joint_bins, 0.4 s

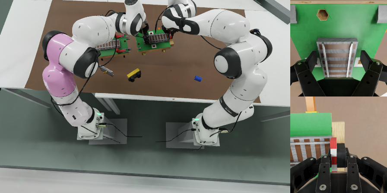R joints 15 17 13 -103 -8 119 21, 563 -130 105, 1 -4 -100, 20 -98 5, 27. L joints -56 14 19 -114 -20 139 -123, 528 29 88, 7 -26 -96, 98 22 2, 82. Camera -195 18 1042, 30 1 -95, 5 -100 1

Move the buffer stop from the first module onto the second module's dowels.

128 128 128 127 128 128 129 129 128 124 129 128 131 124 126 240
